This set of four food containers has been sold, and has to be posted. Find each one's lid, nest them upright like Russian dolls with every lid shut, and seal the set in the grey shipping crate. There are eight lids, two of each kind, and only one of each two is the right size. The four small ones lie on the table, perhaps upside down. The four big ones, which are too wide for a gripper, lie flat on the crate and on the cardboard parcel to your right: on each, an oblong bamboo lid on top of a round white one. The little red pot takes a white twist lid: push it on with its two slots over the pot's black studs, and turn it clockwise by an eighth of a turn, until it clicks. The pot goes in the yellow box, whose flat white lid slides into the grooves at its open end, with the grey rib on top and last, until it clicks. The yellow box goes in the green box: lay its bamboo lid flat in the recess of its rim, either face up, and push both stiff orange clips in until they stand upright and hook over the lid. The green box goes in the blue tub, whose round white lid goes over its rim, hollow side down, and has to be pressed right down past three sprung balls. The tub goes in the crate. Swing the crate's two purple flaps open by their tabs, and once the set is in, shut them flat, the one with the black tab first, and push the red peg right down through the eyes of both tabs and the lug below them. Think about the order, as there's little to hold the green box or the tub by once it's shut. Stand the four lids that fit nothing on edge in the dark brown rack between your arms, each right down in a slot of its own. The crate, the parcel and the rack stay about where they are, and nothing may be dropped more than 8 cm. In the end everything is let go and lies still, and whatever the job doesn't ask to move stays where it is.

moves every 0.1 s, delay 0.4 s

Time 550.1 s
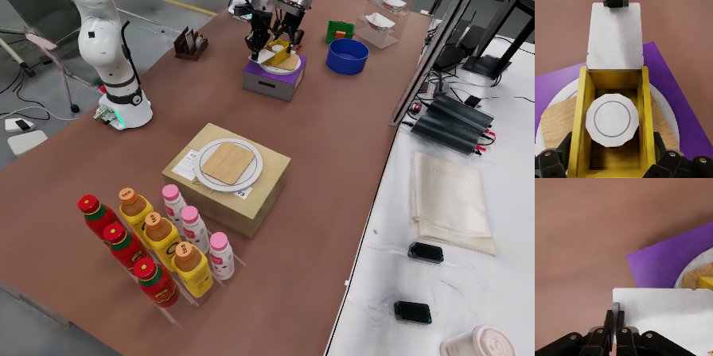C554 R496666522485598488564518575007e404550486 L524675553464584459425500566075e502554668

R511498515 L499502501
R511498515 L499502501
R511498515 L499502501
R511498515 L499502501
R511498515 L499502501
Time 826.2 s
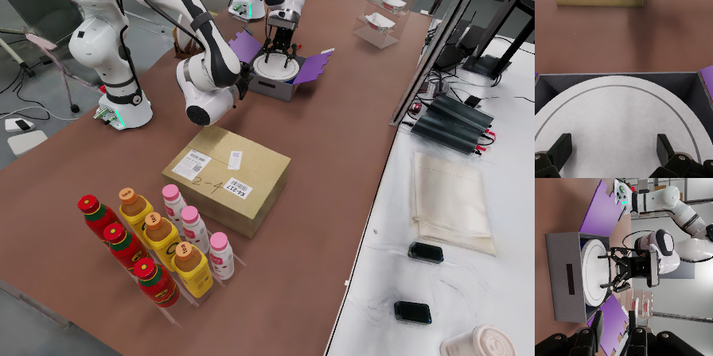C554 R493654480535520592508402519030e403550464 L519688541474570433407501537085e546577671

L503508502
L503508502
L503508502
L503508503
L503508503
L503508503
L503508503
L503508503
L503508503
L503508503
L503508503
L503508503
L503508503
L503508503
L503508503
L503508503
L503508503
L503496502
L503485502
L506472509
L508459516
L508452529505495506495
L508452543509492511495
L505462550512489515489
L501473551514488517494
L498481547515487518488
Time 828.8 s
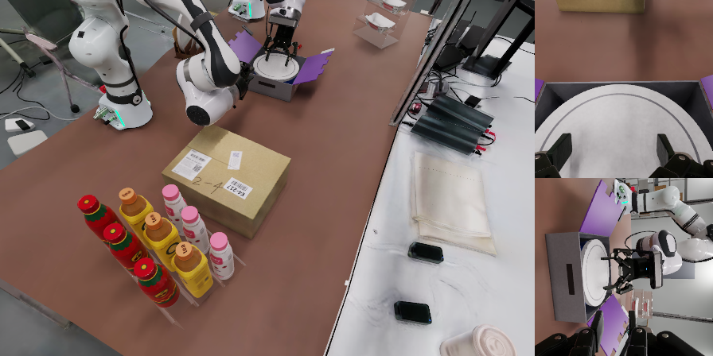C554 R493654480535520592508402519030e403550464 L520683540474568432407501536085e545576673

L495485542515486519494
L494486539514486519488
L494486537514486519494
L494487537514486519489
L495488537514486519494
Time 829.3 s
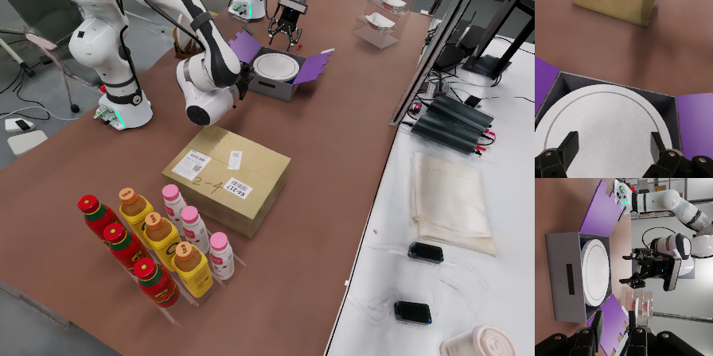C554 R493654480535520592508402519030e403550464 L521671550467568435405477523071e542564686

L494489537515485519490
L493491538515485519495
L491494538515485519491e474478524
L490497538515486519495e475480523
L488500538515486519492
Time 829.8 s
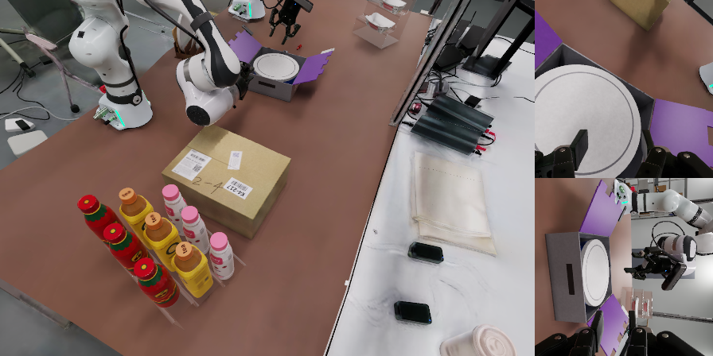C554 R493654480535520592508402519030e403550464 L519666559459566437414450503056e539559694

L487501538515486519500
L486503539515486519494
L484505539515486519500
L483509540515486519500
L481511539515486519500
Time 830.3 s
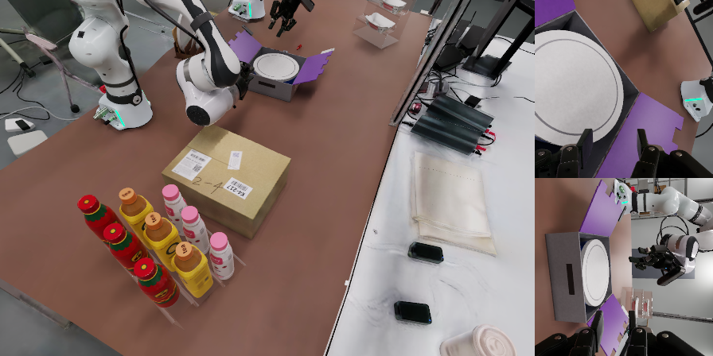C554 R493654480535520592508402519030e403550464 L516662568452563439432429481045e537556703

L478513539514486520500
L476513539513486521500
L473513539512486522500
L471512539511485523500
L470510538511485523500
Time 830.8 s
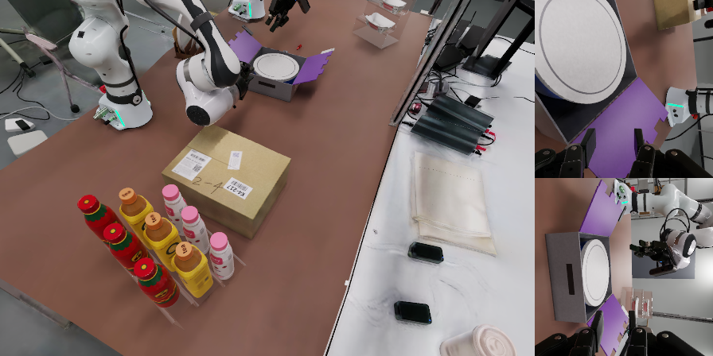C554 R493654480535520592508402519030e403550464 L511663580447559439456419460041e535554711

L471509537510485523500
L473508534510485522500
L476507529508486519500
L479506525507488517500
L486503517505492512500
